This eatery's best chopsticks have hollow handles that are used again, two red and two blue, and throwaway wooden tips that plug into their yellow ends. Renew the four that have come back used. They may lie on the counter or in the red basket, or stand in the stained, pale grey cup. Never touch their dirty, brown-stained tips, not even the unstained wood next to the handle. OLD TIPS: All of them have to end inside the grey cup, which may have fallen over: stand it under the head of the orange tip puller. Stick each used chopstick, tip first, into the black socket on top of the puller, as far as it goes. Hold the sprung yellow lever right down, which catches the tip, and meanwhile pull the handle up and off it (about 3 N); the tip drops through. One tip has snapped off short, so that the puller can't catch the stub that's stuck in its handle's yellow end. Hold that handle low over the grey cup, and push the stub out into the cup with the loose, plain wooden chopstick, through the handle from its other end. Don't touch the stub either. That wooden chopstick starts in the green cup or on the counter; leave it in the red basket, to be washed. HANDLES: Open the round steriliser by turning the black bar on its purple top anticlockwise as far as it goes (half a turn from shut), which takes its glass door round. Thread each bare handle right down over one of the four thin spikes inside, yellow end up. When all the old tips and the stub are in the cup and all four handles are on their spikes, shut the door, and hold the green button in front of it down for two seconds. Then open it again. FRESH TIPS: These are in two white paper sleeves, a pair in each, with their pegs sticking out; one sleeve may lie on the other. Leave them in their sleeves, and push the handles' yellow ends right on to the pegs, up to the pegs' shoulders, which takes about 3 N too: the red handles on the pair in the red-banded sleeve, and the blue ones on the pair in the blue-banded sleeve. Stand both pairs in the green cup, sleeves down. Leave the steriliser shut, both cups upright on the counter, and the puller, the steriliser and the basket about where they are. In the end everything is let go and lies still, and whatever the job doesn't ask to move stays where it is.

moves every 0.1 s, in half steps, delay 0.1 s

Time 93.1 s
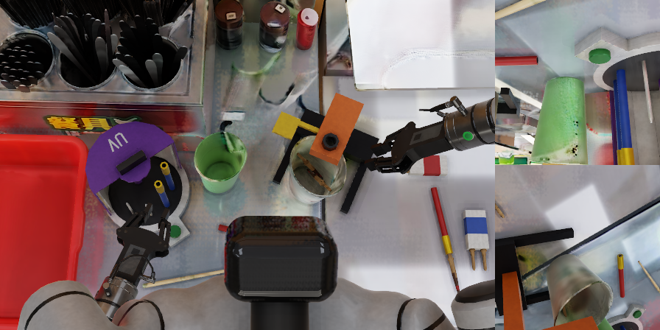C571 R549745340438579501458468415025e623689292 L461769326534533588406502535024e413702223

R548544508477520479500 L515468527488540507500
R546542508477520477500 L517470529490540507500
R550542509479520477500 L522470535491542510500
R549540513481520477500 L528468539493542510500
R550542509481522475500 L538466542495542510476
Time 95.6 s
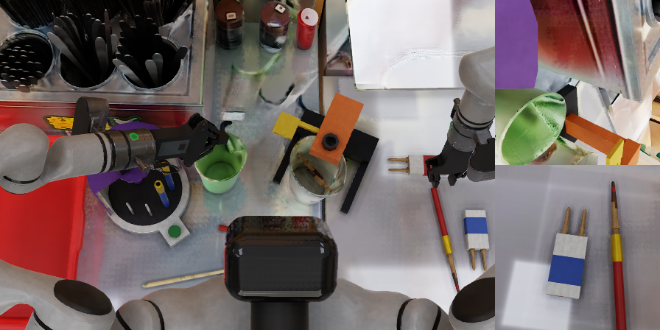C571 R590795345503598479401500486025e604699315 L490749351578554531536420549000e393673295

L500502498584558534500
L498504498584558534500
L498502498582558534500
L498502498582558534500
L498502500584560534500
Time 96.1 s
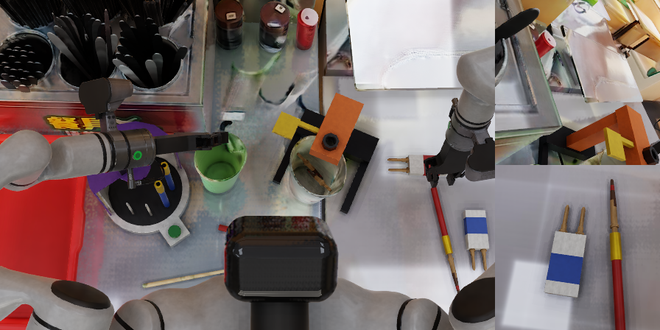C571 R589795346503598479401500486025e604699315 L490749351578554532562440450000e391680291

L498504498582558534500
L500504498582558534500e497548478
L500502496582558534500e499552478
L526500507545540522500
L553494519505522512500
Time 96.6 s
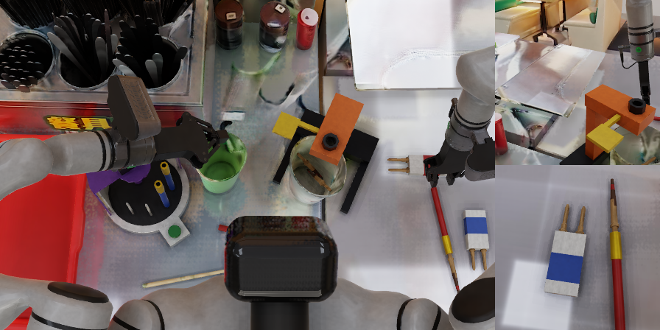C571 R589795346503598479401500486025e603699315 L491750351577556530533504406000e392687292

L565482527500516508500
L567486525499516510500
L569492524497516514500
L567490521499514512500
L561504517497512514500
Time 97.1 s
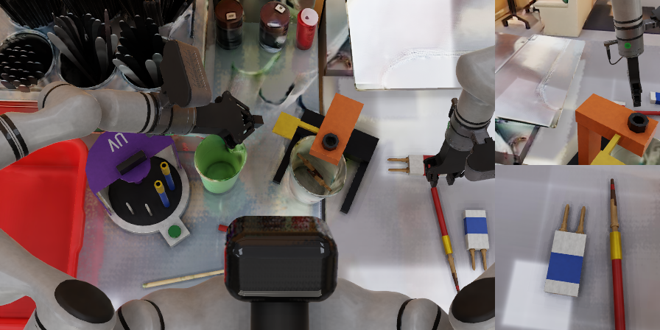C571 R589795346503598479401500486025e603699315 L507747358574564519522504402000e403682311

L551520513493510518500
L548518510495510516500
L536512506497508512500
L518518501498504508500
L508522498498502506500
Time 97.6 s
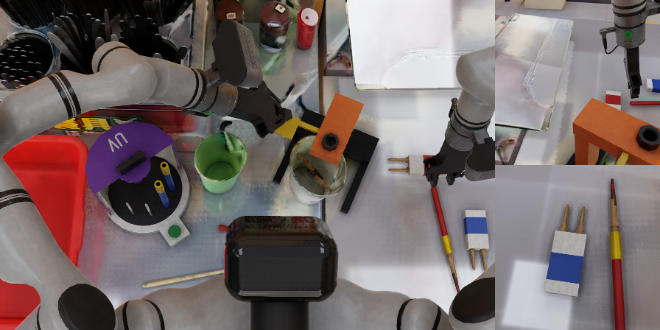C571 R589795346503598479401500486025e603699315 L516751361567573512516502401000e416679322

L502524498
L504516500498502504500
L502514502
L502512500e506512502
L502514498500502502500
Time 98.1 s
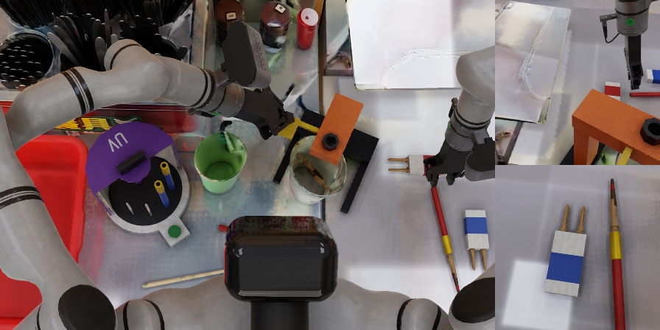C571 R589795346503598479401500486025e603699315 L517756361565575510515501401000e419680324

L500512500
L502510500500500502500
L500508500
hold
hold
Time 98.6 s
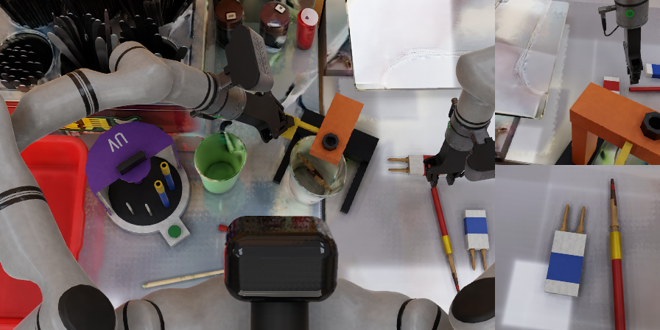C571 R589795346503598479401500486025e604699315 L517758360564576510514500401000e420682325

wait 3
R501508476
R502516454
R510512462
R512514471
R505518472502502498500
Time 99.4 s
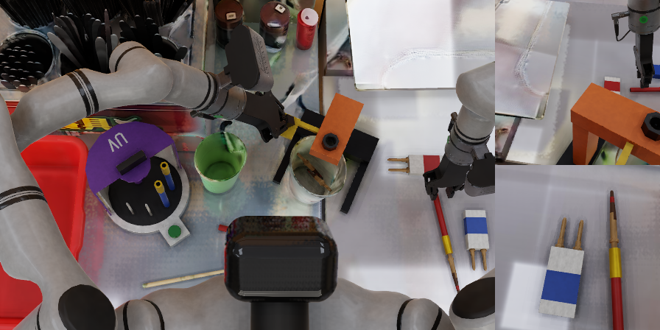C571 R589797340503598479401500486025e607700311 L517758361564576510514501401000e420682325

R506520466
R507512480
R506514492
R504518498
R500518498
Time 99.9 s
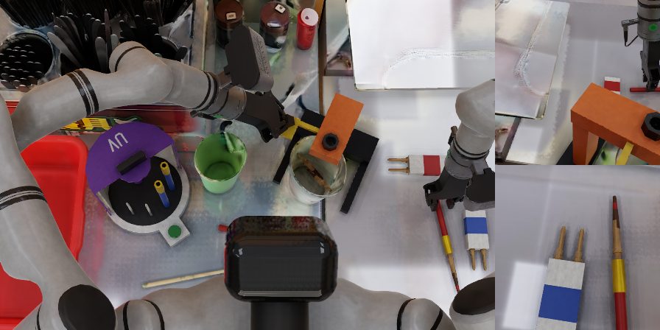C571 R590801336504598480401501486025e609702308 L517758361564576510514501401000e420682325

R500516496
R500516496498502502500
R500516496
R498516496
R498512498
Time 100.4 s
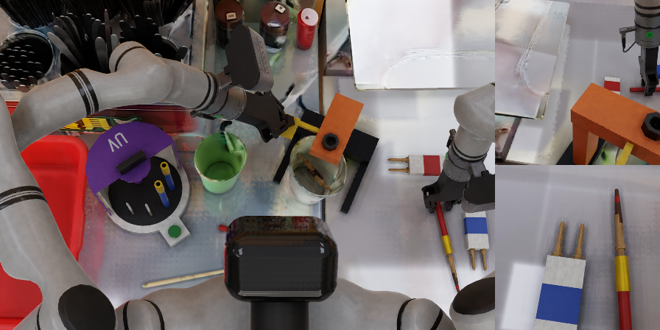C571 R590805336503598479401500487025e608704308 L517758361564576510514501401000e420682325

R500506498
R500504498
R500504498500500500475
R500504498500502500475
R498502496500502500486
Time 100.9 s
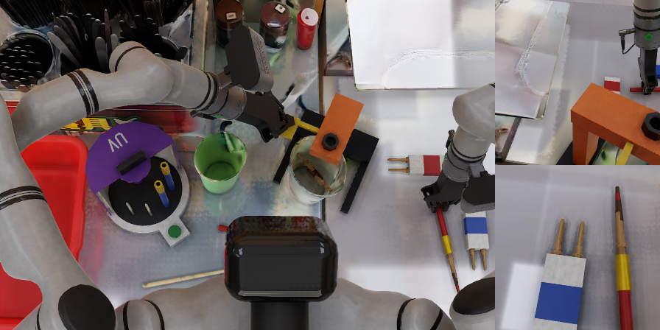C571 R590806336503598479401500487010e608705308 L517758361564576510514501401000e420682325

R500502496500502500490
R500502496500500500490
R500502496500500500490
hold
hold
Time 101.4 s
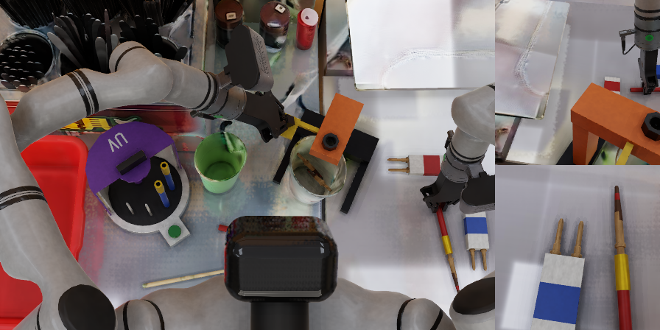C571 R590806336503598480401501487011e609704308 L517758361564576510514501401000e420682325

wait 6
R498458498502496508490
R496414498501490516490
R492396506505486524490
R484402505507482528490
R472406507506480530490
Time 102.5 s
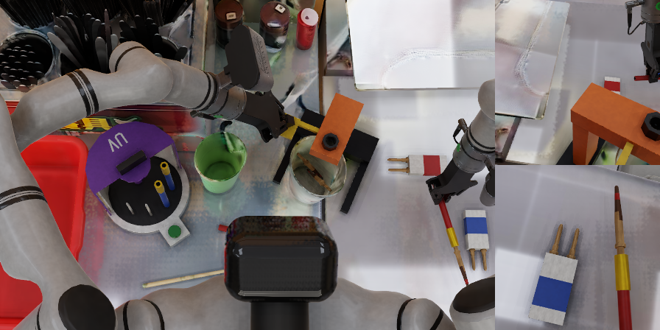C571 R586790336491598482404487477011e614697305 L517758361564576510514501401000e420682325

R466410508508482530490
R457414510510482531490
R460418508511480529490
R457422510513480529490
R457426510515482529490e509498484
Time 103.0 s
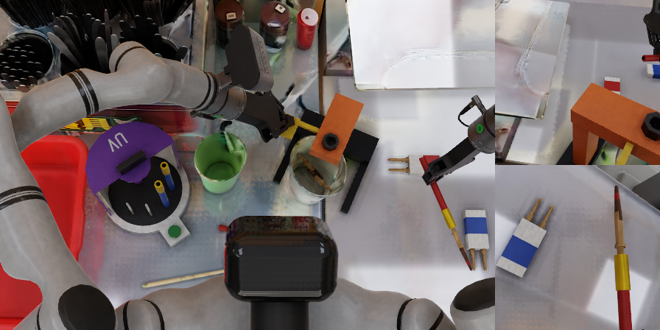C571 R574766340465593487419464454011e619690300 L517758361564576510514501401000e420682325

R460428508515482529490e507504484
R458430506515482529490
R456430508517484529490
R457430510519484529490
R460430508521484529490
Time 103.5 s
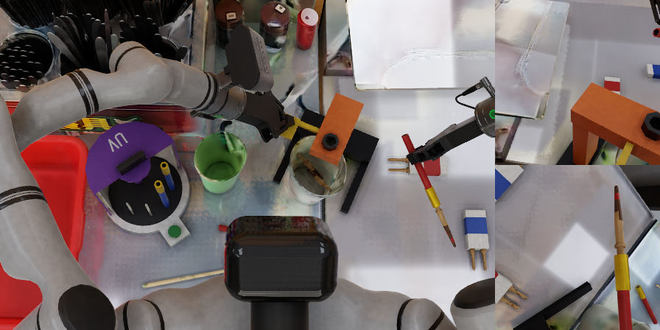C571 R563748343444583494439454435011e621689298 L517758361564576510514501401000e420682325

R459430510521484527490
R458430508523484527490
R455430510523486527490
R456432508523486527490
R455432510525488527490
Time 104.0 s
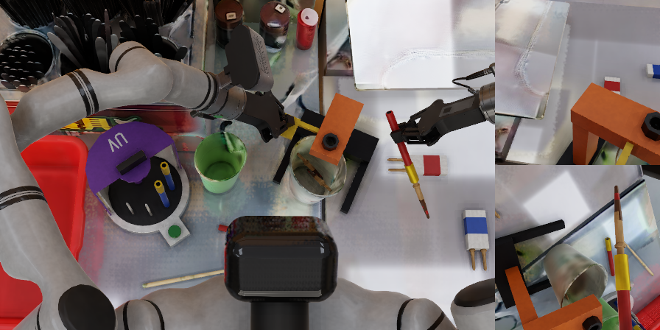C571 R553732346428569500459457420011e621691297 L517758361564576510514501401000e420682325

R457432510527490527490e492532500
R457432510527488527490e490534501
R456436508527488525490
R454432508529492526490
R456434508531492526490
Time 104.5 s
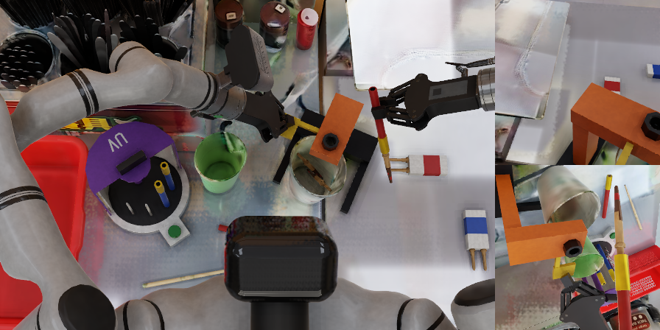C571 R542715349414550507476471407011e619697297 L517758361564576510514501401000e420682325

R458442508529492526490
R464462508529494526490
R468482506531496526490
R482506503519498519490
R492518502509500511490e478544491
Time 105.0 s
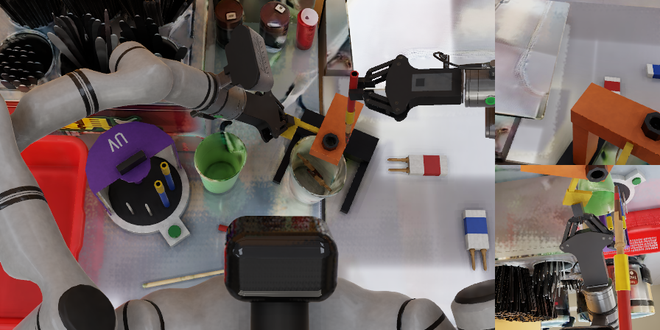C571 R532705351405528512486494401011e615707296 L517758361564576510514501401000e420682325

R498518502506502506490
R498516498504500504490
R500514498504500504490
R502514500504500504490
R500516500504500504490
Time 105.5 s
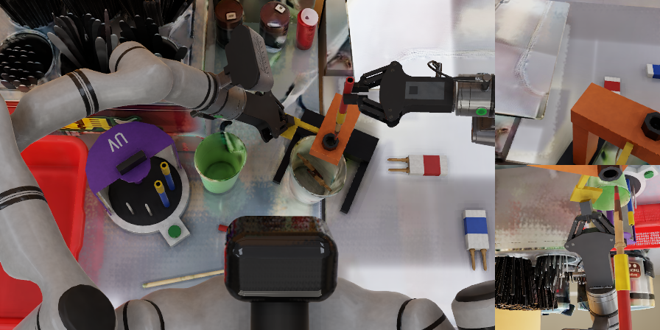C571 R531710351403522513486499401011e612714293 L517758361564576510514501401000e420682325

R500514500
R500508498
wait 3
R500502500
R498502502
R498530502
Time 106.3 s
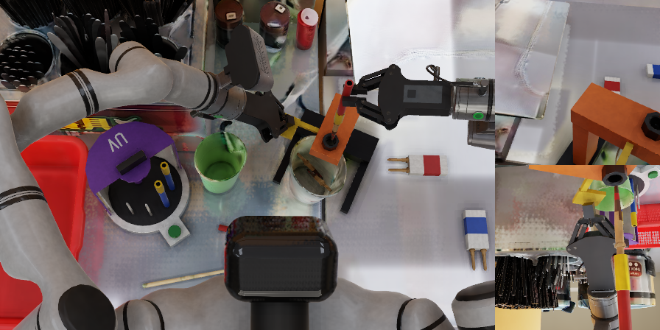C571 R531711351403521514486500401011e610717292 L517758361564576510514501401000e420682325

R498554500
R500562498
R500552500
R500542500
R500524500
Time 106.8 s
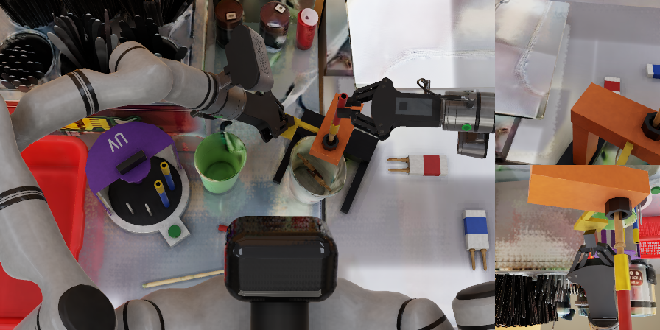C571 R531723352403521514486500401011e608721290 L517758361564576510514501401000e420682325

R502518500
R502520500
R500522498
R500518498
R500516498
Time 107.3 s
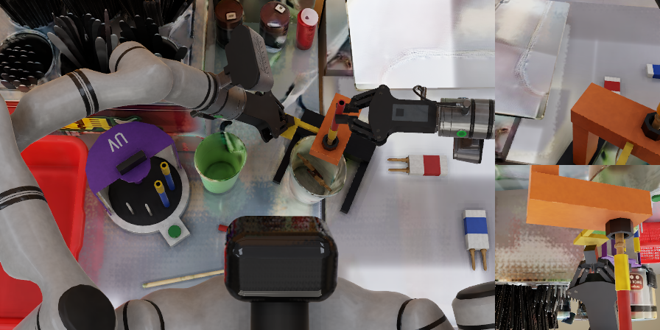C571 R531729352403521514486500401011e606723290 L517758361564576510514501401000e420682325

R500516500
R500516500
R500514500
R500506498
hold
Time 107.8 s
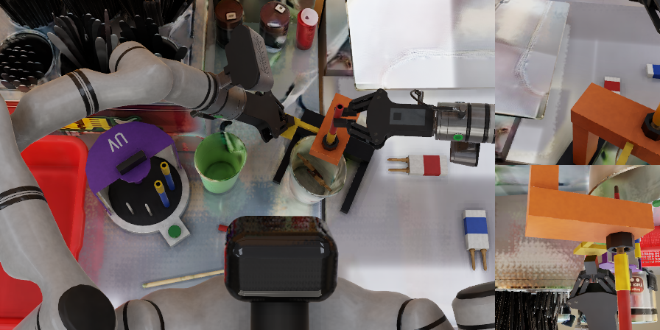C571 R531732352403521514486500401011e606724289 L517758361564576510514501401000e420682325

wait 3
R502502500
R502504500
R502510502
R502514500
R500516500
R500516500
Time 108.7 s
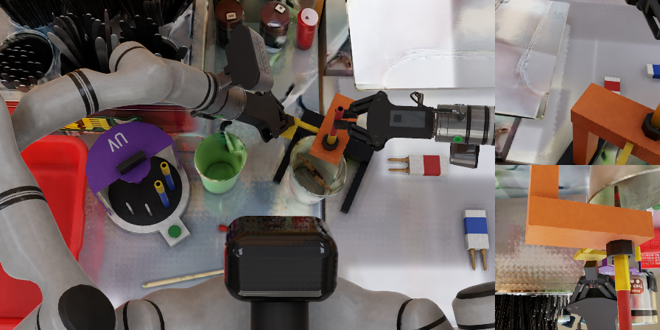C571 R531734352403521514486500401011e605724289 L517758361564576510514501401000e420682325

R500514500
R500510500
R500508500
R500508500
R500510500
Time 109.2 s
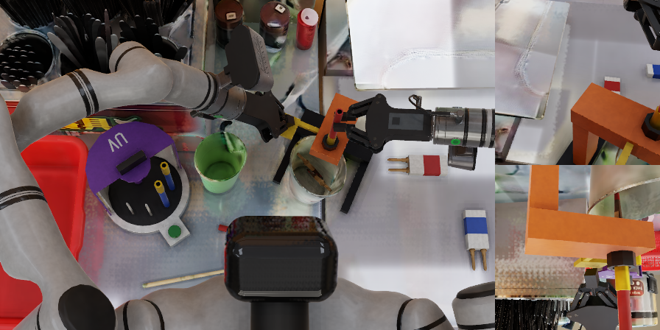C571 R531736352403521514486500401011e604725289 L517758361564576510514501401000e420682325

R500510500
R500512500
R500514500
R500516500
R500500500500500500490
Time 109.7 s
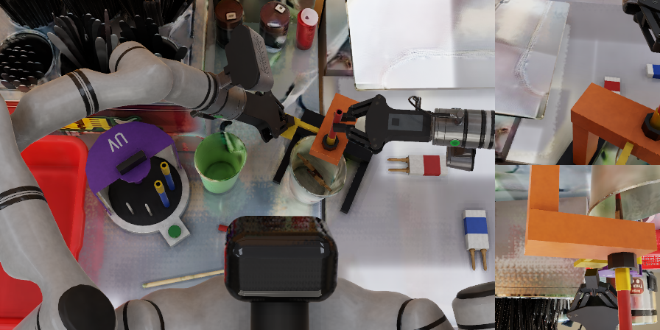C571 R531736352403519514486500401011e604725289 L517758361564576510514501401000e420682325

hold
hold
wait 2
L496528502
L492554504
L490554499
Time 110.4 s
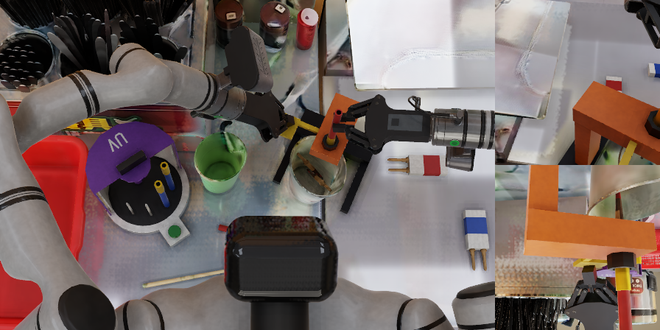C571 R531736352403519513486500401011e604725289 L517761362564576510514501401000e420683325

L496536496
L498518496
L498510496
R500484500 L498504496
R500466500498500498490 L498504496
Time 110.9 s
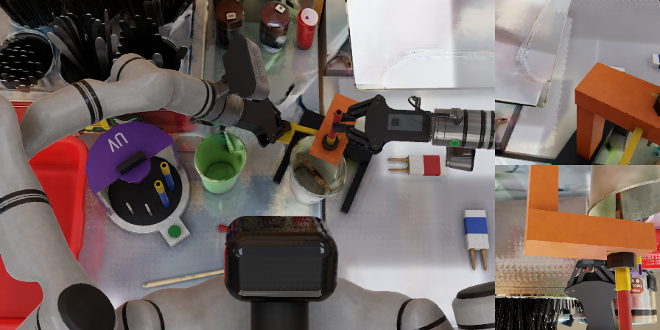C571 R531736352403520514486500401011e604725289 L516767362564576510515501401000e421688324

R500450500 L498504496
R498440500 L498506496
R496434500 L498506496
R498440500 L498504496
R488432493504502500490 L500468492
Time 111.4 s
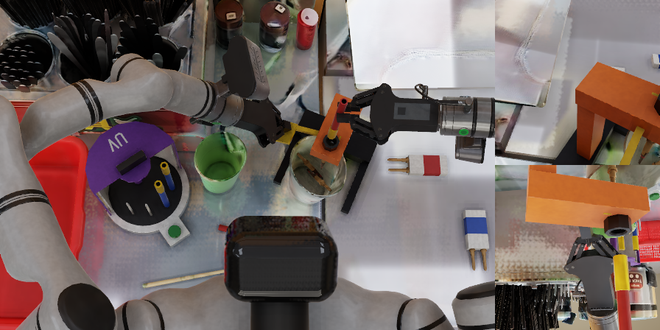C571 R531725352403521513486499401011e607722290 L516767362564576510515501401000e420687324

R477420487 L505432490
R463464478502502502490 L498416494502500494500
R453516474502504502490 L488422497507496488500
R453538472e466548462 L482436501505494486500
R453536474500504504490e460548462 L474458499507490480500e440516455
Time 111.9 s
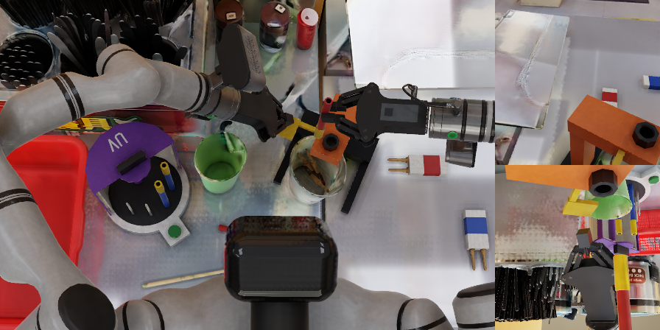C571 R524719347404522516483500401011e607723286 L516751359568572512515501401000e415681321

R451538471500506502490 L462478492509488478500e429536438
R453538472 L457496488507488480500
R453534474500504504490 L463496488509486478500
R449536471500504504490 L463500478507484478500
R453532472 L463504478507486480500
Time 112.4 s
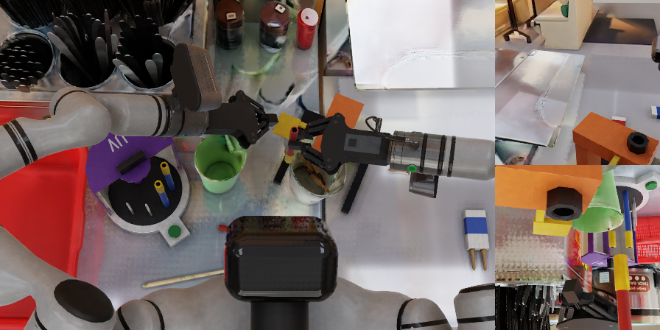C571 R511731340405522520479501402011e598733276 L508746355580555525526505404000e400691303

R475514487 L463504474509484476528
R490498497 L466504460510482470528
R496494500 L467508448508480466522
R496494498 L469506448508478464506
R496494498 L473506445508480464500
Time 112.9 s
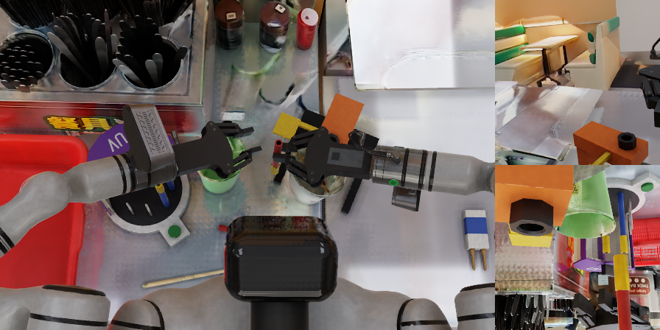C571 R508734338405522521478500402011e595735273 L500747345586531541540510409027e398710271

R496494498 L475502447508480462500
R496494498 L479500447508482462500
R496494498 L483498447508484462500
R498496498 L490496469503490476500
R498496498 L499494480505490476500
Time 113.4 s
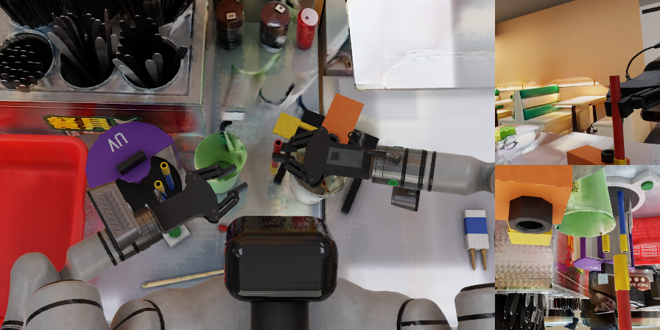C571 R508733338405521521479500402011e595736273 L495748333585506552552506415028e416725241

L503492474514488471500
L515492487507490474500
L522486507503494484500
L519490515503496490500
L515496513502498494500
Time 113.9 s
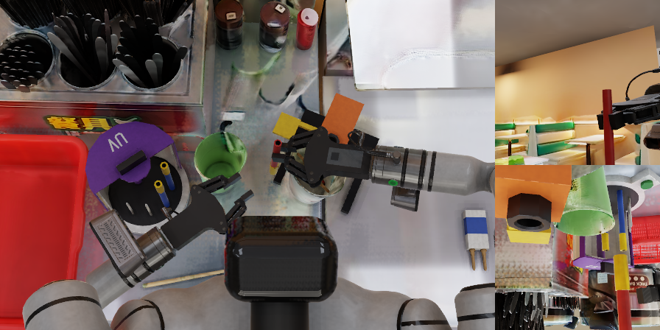C571 R508733338405521521479500402011e595736273 L498746330581488558558501419028e428730237

L514494509502498494500
L512494507
L510496507502500496500
L510498507
L510496507502498496500
